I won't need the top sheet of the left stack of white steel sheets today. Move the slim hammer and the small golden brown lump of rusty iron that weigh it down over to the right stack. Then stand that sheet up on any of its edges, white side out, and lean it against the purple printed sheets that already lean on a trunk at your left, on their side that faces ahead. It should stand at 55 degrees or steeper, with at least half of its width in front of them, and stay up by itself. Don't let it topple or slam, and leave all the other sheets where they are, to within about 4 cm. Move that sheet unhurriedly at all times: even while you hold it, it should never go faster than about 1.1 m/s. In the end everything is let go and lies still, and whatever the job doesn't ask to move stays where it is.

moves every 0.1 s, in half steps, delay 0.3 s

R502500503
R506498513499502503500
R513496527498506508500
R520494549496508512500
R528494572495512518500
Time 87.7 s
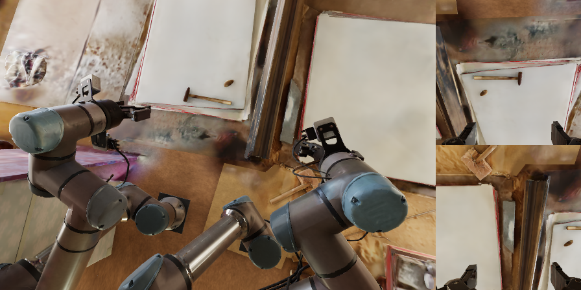C578 R557650278512588546403501524087 L421645312513585550403501524088

R536500598493516522500
R539508625490520525500
R539522654487524528500
R533538684484528530500
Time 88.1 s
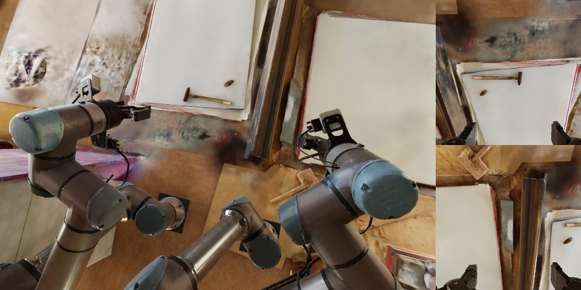C578 R559649283509589545404497527087 L421645312513585550403501524088

R523560713481530529500
R506586738478534529500
R497576691483526521500
R478600706480528520500
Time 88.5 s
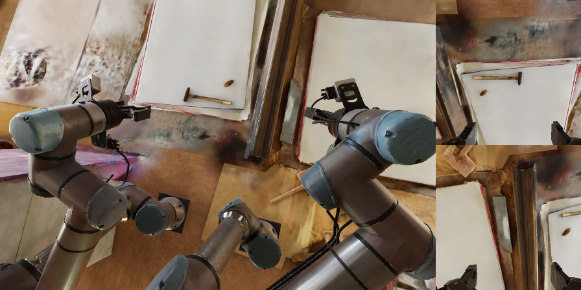C578 R564651300503592539408487536087 L421645312513585550403501524088

R455626722479530519500
R459606678483524514500
R434636702480526513500
R407666715477530513500
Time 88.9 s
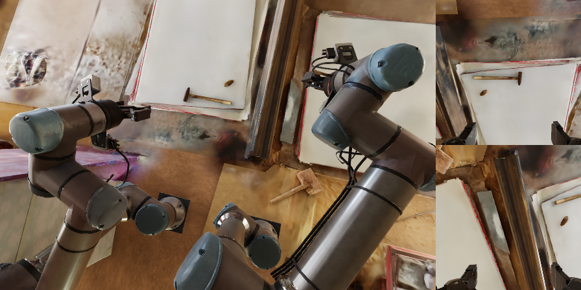C578 R565661325497595532415481549087 L421645312513585550403501524088

R417640672482524509500
R388674686479526509500
R412632635484520505500
R381668650483524504500
